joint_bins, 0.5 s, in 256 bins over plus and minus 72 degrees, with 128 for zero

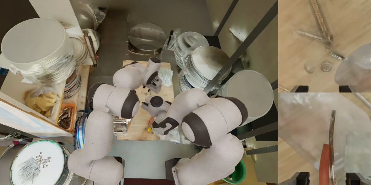R joints 18 14 7 -154 -33 169 134, 346 -50 121, 7 -5 -100, -53 -85 1, 42. L joints -16 38 -9 -103 11 125 52, 546 6 131, -21 15 -97, -62 -78 1, 34. Camera -13 57 1205, 44 0 -90, 2 -100 0

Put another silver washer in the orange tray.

128 128 128 128 128 128 128 137 129 130 126 128 131 130 127 115
